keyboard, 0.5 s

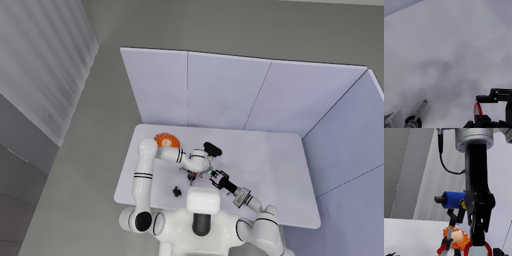R 146 1207 406, -76 14 64, 59 -28 76, 51. L 132 1188 411, 28 95 14, 77 -14 -63, 3. Camera 1399, 2 86 50, 100 -2 0

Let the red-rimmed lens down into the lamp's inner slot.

R> d12 r3 s10 L> x3
